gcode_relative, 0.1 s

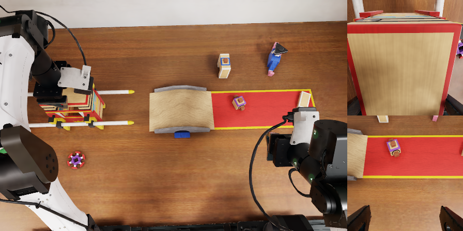R 234 -246 205, 66 0 -75, 0 -100 0, 65. L 375 319 178, -5 1 -100, -100 0 5, 63. Camera 66 30 793, 36 -1 -93, -3 -100 0

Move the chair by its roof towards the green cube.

T1 G91 G1 X0.0 Y0.0 Z0.0 A0.0 B0.0 C0.0 S65.5
T2 G91 G1 X0.5 Y0.2 Z0.6 A0.0 B-0.1 C0.0 S22.5
